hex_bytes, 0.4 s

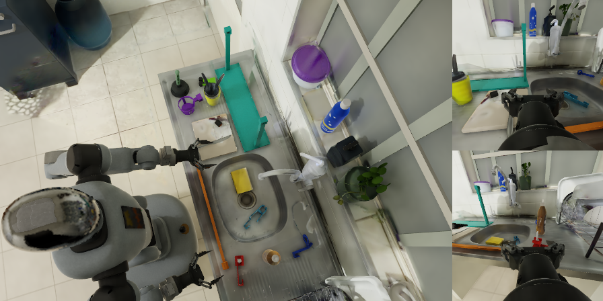R -35 1354 -66, 86 30 42, 43 1 -90, 102. L -52 1356 394, 94 30 16, 17 0 -99, 102. Camera 1444, 0 96 29, 100 0 0

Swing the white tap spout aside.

C0C8BC7BBBDD7EF9D77CD7E078B72C5CA7C2C48835
